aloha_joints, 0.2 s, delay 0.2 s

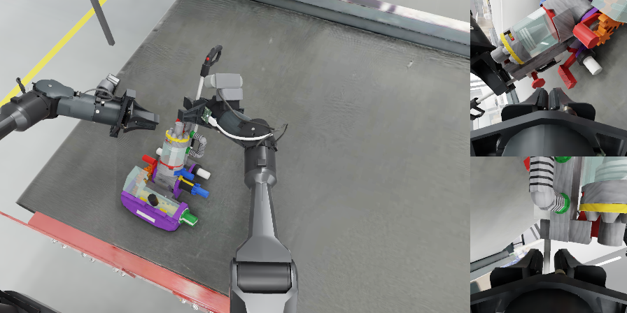R joints 21 139 -126 67 44 -47, 559 61 150, 43 82 -36, -67 56 49, 13. L joints 11 122 -91 -69 61 15, 500 152 107, 38 -78 -49, -22 44 -87, 0. Camera 131 -195 760, 46 17 -87, 35 -94 0
[0.184, 2.128, -1.590, -1.211, 1.067, 0.269, 0.00, 0.365, 2.432, -2.201, 1.172, 0.759, -0.825, 0.16]

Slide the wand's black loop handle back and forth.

[0.184, 2.128, -1.590, -1.211, 1.067, 0.269, 0.00, 0.368, 2.409, -2.184, 1.190, 0.743, -0.849, 0.15]
